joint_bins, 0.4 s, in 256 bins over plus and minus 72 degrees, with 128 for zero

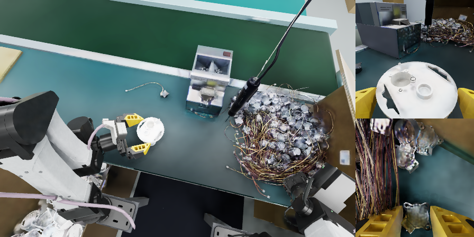R joints -27 65 18 -12 13 20, 199 -363 20, 35 -43 -83, -78 -63 0, 29. L joints 25 115 8 76 82 30, 250 158 59, 53 -84 -8, -85 -53 2, 86. Camera 91 1 596, 40 10 -91, 23 -97 -1

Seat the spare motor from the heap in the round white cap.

149 92 137 83 130 130 67 128 128 128 128 128 128 215
